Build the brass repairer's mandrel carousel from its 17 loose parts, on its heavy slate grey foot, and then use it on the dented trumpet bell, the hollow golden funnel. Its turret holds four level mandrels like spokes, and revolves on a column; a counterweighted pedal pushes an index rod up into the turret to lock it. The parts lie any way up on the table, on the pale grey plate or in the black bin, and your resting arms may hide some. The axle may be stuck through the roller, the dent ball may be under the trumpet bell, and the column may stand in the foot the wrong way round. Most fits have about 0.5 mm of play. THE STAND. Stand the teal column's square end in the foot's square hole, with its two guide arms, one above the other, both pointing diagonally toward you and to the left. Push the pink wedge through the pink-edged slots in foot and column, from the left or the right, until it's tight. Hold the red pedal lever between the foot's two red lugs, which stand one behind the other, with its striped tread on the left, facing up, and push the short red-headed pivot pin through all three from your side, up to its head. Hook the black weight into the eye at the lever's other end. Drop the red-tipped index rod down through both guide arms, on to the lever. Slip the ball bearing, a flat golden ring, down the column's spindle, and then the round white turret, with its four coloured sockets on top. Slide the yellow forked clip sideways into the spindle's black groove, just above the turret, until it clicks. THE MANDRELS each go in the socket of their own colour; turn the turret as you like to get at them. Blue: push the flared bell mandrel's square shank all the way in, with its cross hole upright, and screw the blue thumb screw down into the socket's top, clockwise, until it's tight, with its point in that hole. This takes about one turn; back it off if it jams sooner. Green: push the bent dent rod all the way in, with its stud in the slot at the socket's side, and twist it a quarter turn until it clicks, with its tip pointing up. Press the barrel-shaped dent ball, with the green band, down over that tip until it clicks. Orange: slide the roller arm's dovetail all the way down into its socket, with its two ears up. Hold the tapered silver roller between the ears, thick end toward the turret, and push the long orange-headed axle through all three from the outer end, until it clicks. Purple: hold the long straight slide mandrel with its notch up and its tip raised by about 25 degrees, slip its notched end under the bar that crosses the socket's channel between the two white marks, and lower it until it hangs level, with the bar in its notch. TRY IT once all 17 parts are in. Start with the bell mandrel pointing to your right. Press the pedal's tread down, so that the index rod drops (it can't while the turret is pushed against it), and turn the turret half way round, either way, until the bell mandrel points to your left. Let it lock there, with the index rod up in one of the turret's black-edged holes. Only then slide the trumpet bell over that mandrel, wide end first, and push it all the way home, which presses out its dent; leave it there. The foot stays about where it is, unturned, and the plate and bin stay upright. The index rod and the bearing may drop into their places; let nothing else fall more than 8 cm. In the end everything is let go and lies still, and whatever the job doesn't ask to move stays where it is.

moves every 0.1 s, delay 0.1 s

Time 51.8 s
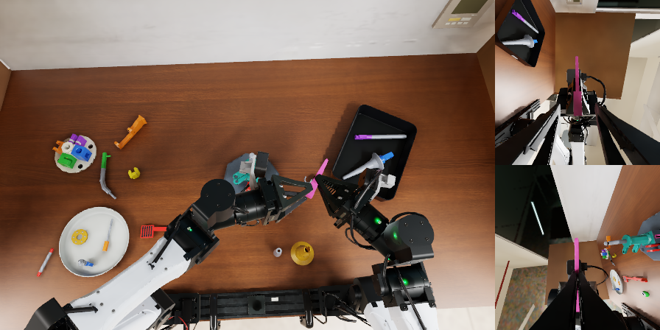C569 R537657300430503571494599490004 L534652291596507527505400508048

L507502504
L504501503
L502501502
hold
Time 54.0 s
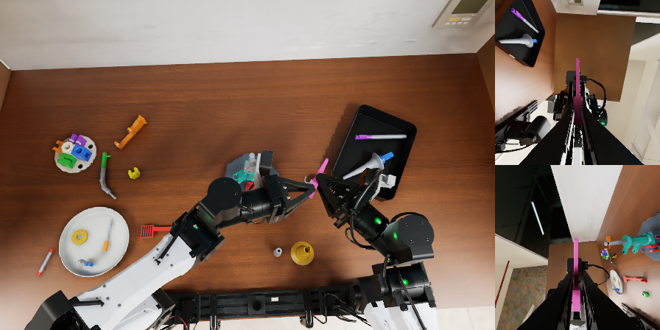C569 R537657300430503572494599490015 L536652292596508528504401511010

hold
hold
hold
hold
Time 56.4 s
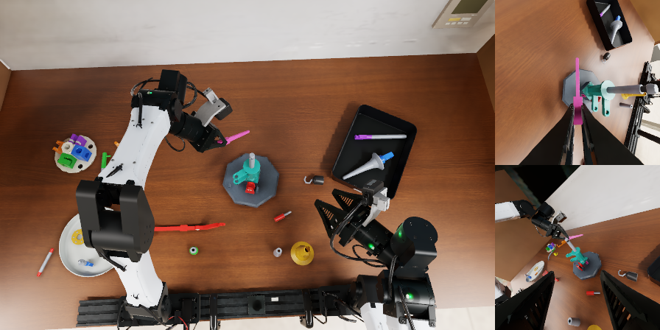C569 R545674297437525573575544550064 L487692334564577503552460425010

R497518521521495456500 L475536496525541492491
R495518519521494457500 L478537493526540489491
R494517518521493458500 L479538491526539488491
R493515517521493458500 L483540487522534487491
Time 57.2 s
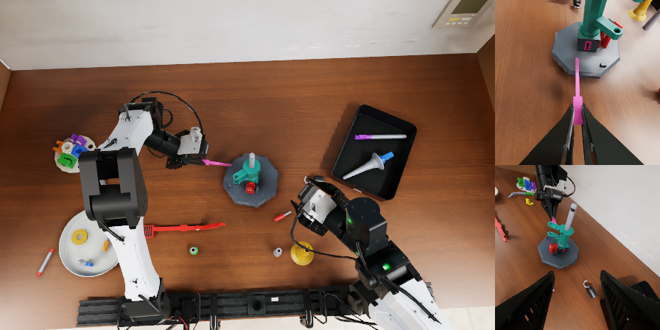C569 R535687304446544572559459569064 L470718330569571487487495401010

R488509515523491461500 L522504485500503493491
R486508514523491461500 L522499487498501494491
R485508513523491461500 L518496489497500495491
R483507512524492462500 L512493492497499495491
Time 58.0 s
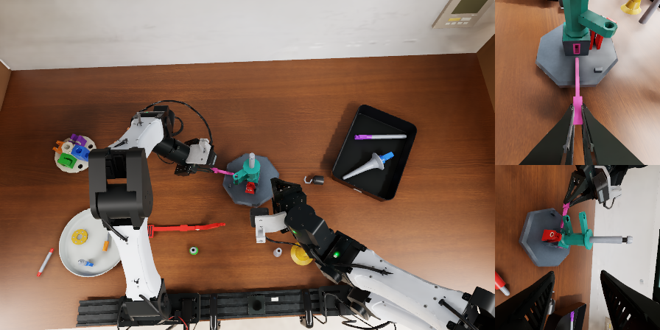C569 R519696309458545579489411545064 L476722327570569484479498402010

R483513505517495472500 L506492495498497496491
R486511505515496477500 L505492497499498496491
R487511504512497481500 L503493500500499497491
R492512504508499485500 L502495500
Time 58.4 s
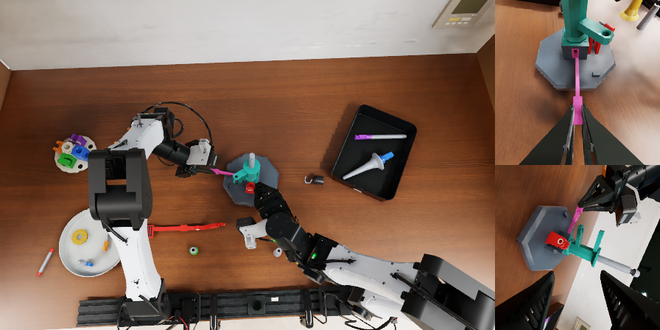C569 R512701309462543582462412528064 L477721325573567484481497402010

R494515504505500487500 L501498499
R497508504504501492500
R497501503503501496500
R497496503
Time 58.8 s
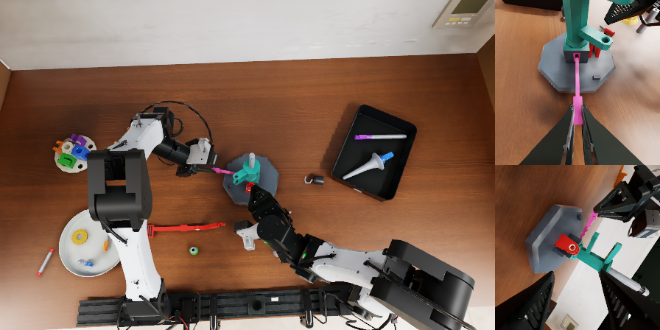C569 R511706310466544583450417524064 L478720326574566485482498402010

R496496502
R496496502
R496496502
R497497502
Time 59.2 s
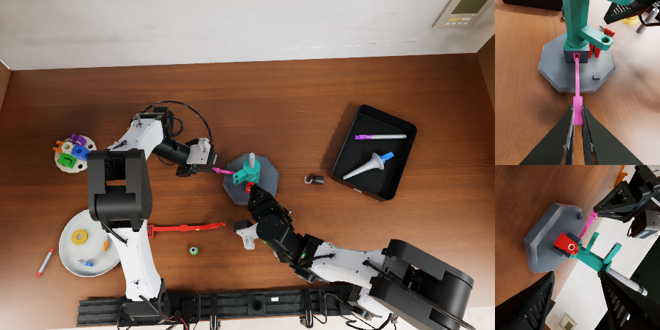C569 R511706310466543584449417523064 L478720326574566485482498402010

R498498501
hold
hold
hold
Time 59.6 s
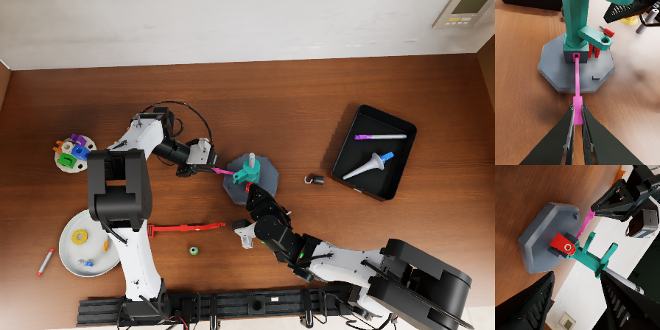C569 R510705310467542584449417522064 L478720325574566485482498402010

hold
L502501500
L504502500499501501491
L504502500
L502502501
L500502503
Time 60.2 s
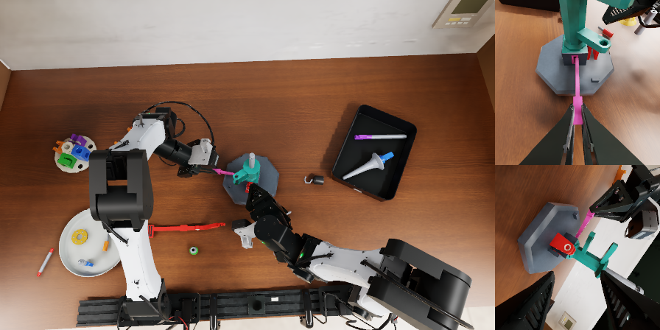C569 R510705310467542584450416522064 L479720325573566483481497402010

L500502503
L500502503
L500502503
L500501503
L500501503
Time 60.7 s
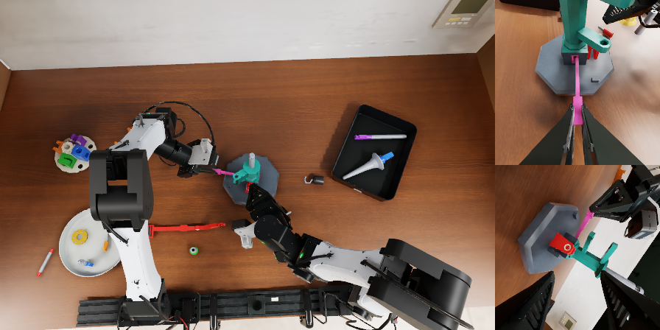C569 R510705310467542584450416522064 L479720325573566483481496402010

L500501503
L500502502
L500502500
L499503500
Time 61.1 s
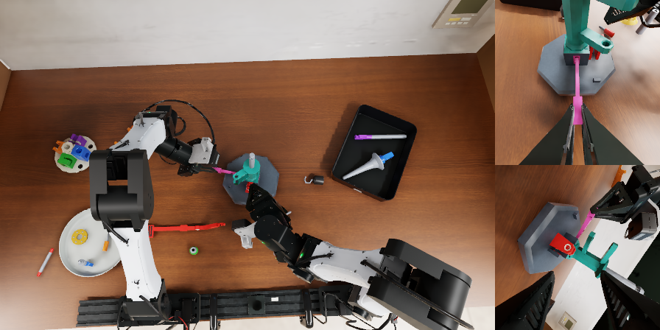C569 R510705310467542584450416522064 L479719326573567484481497402010

L499503499
L499504500
L500505500
L500502500
L499499500
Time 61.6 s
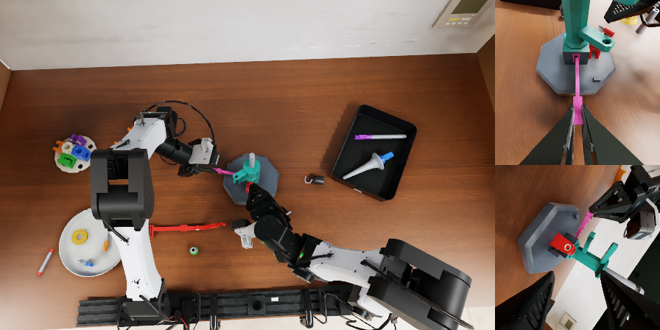C569 R510705310467542584450416522064 L479720325573567483481496402010

hold
hold
hold
hold
hold
hold
L500498501
L500497501502500500491
L500498501
L500499500500500500491
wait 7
L499500501500500499491
hold
hold
hold
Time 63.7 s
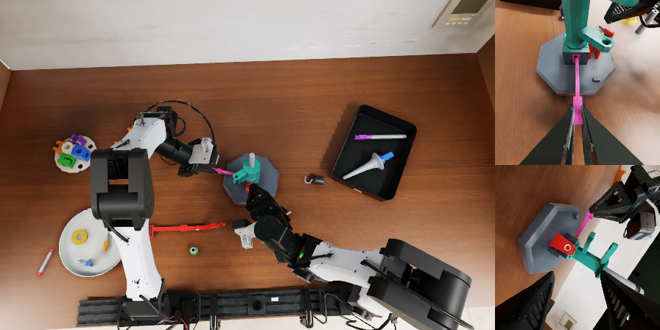C569 R510705310467542584450416522064 L479720325573566483481496402010

hold
L502501500
L503501499
L503501499
L504501499
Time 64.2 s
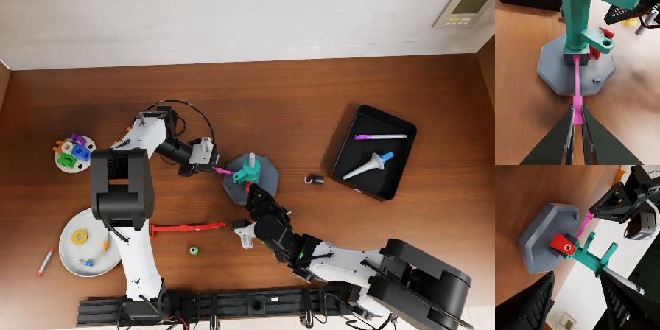C569 R510705310467542584450416522064 L479720325573566483480496402010

L504501499
L505501498
L505501498
L506501498
L505502497
L504501497
L504501497
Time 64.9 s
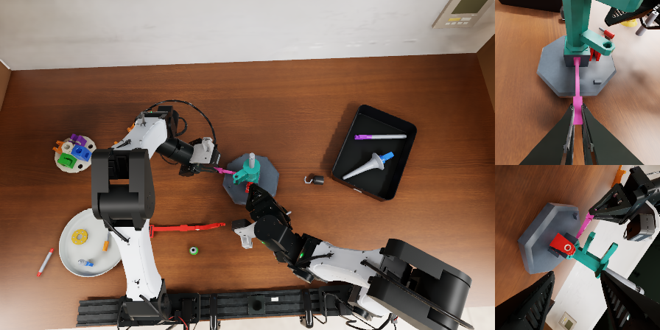C569 R510705310467542584450416522064 L480720326573566483480497402010

L504501497
L503501496
L502501497
L501500497
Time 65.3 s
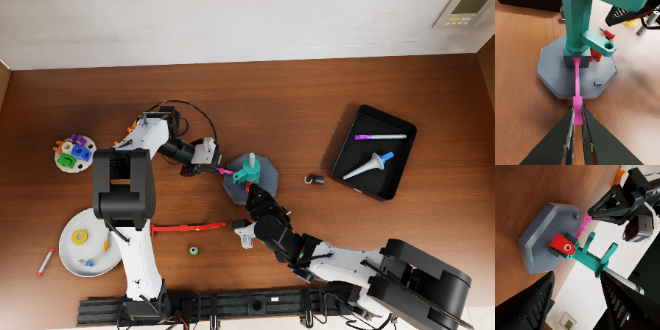C569 R510705310467542584450416522064 L481720325573566483480496402010

hold
hold
L499498499
hold
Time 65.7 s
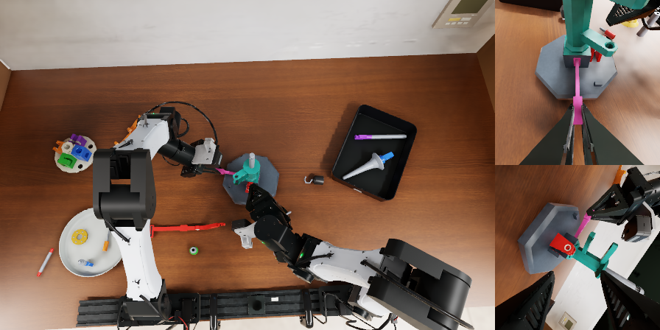C569 R510705310467542584450416522064 L481720325573566483481496402010

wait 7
L500499500
L501500499
L503500499
L504500499
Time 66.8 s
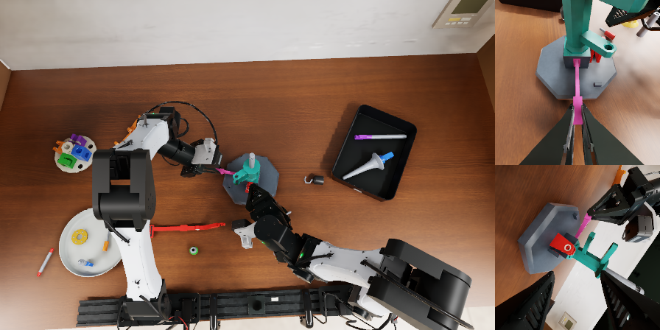C569 R510705310467542584450416522064 L481720325573566483481496402010

L504500499
L504501499
L504501499
L504501499
L503501499
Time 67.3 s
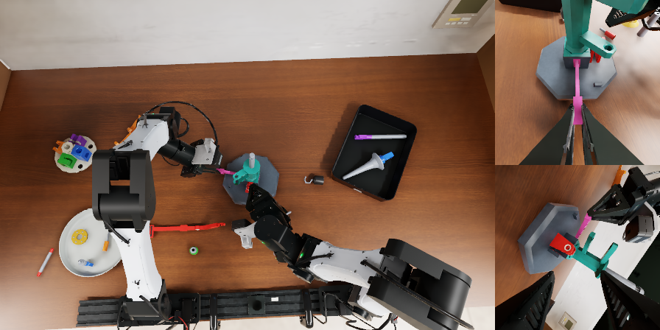C569 R510705310467542584450416522064 L481720325573566484481497402010

L502501499
hold
hold
hold
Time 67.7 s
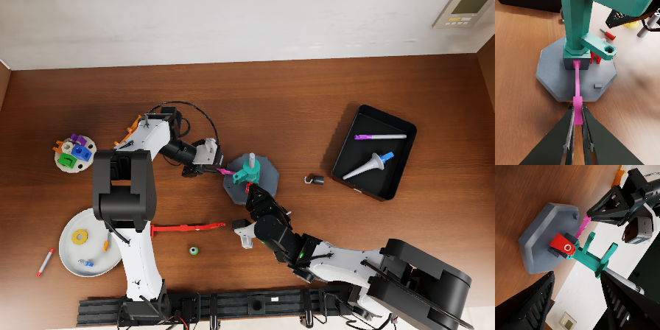C569 R510705310467542584450416522064 L482720325573566483481496402010

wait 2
L501501500
L502501499
L505501499
L506500498
L508499498
L510498498
